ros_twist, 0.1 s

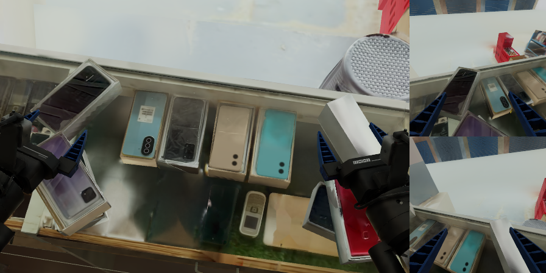R 480 -263 180, 89 31 -32, 28 -95 -13, 101. L 469 273 158, 88 -33 -33, -34 -94 2, 101. Camera 143 -24 958, 37 2 -93, 7 -100 0

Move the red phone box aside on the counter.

right_twist: {linear: {x: -0.018, y: 0.016, z: 0.021}, angular: {x: -0.22, y: 0.42, z: -0.18}}
right_gripper: {position: 0.101}
left_twist: {linear: {x: 0.051, y: 0.010, z: 0.005}, angular: {x: 0.22, y: 0.34, z: 0.24}}
left_gripper: {position: 0.101}
